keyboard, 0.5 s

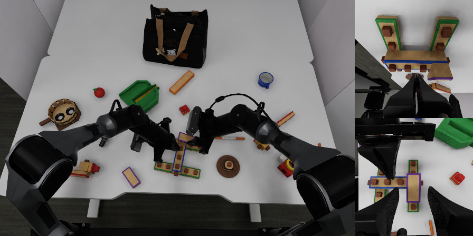R 50 737 303, -57 82 12, 19 -1 98, 50. L -4 761 268, 57 82 -11, 19 0 98, 0. Camera 848, 0 90 45, 100 0 0

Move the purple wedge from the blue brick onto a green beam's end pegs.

R> a15 f27 w4 L> d13 f15 s3
